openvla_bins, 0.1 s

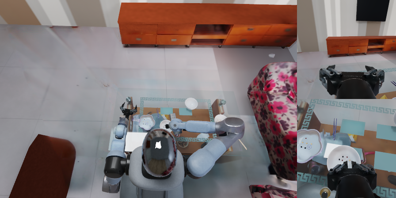R 177 239 1391, -6 20 98, 99 -12 8, 14. L -155 37 1391, 18 -69 70, 98 18 -8, 103. Camera 1384, 1 -48 -88

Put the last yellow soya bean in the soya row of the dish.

129 130 132 128 128 128 35 128 128 128 128 128 128 255
